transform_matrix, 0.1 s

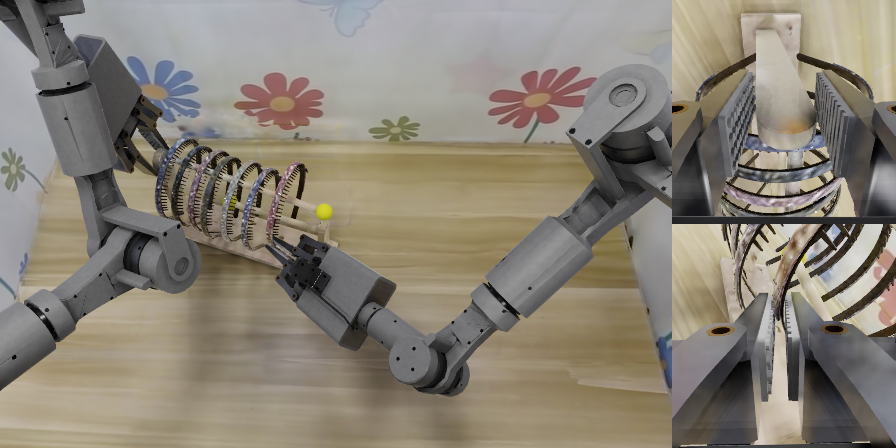R 395 105 135, 62 66 -41, 78 -46 42, 5. L 497 297 199, 10 -17 -98, 96 -26 14, 32. Camera 29 -3 878, 48 4 -87, 7 -100 0
right matrix: -0.091 0.777 0.623 0.395 0.585 -0.465 0.665 0.105 0.806 0.425 -0.413 0.135; gripper: 0.005
left matrix: 0.274 0.957 0.096 0.497 0.952 -0.255 -0.171 0.297 -0.139 0.138 -0.981 0.199; gripper: 0.032

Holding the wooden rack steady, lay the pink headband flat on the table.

right matrix: -0.093 0.776 0.624 0.396 0.584 -0.465 0.665 0.101 0.807 0.426 -0.410 0.171; gripper: 0.000
left matrix: 0.275 0.957 0.096 0.497 0.951 -0.256 -0.172 0.297 -0.140 0.139 -0.980 0.199; gripper: 0.028
